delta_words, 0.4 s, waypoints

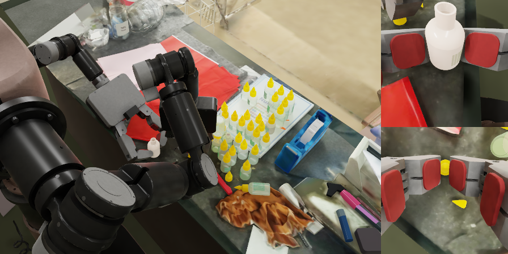R -3 966 735, 2 99 16, 99 0 -10, 13. L -96 963 719, 61 58 -54, -66 -1 -75, 1. Camera 986, 0 76 65, 100 0 0

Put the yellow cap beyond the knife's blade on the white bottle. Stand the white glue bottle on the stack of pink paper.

R left 1 up 26 near 1 tipaway 0 close 1 L right 1 up 11 tipaway 0 close 1
